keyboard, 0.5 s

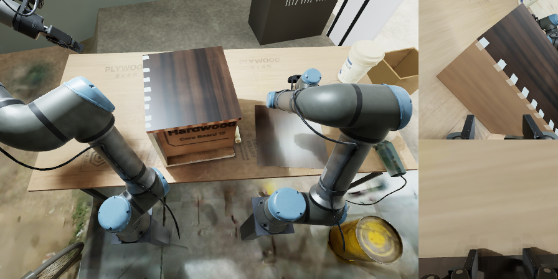R 444 1000 767, 1 97 26, 100 0 -5, 49. L -458 533 658, 73 68 5, 60 -59 -54, 53. Camera 1014, 0 88 48, 100 0 0

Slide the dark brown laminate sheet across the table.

R> s5
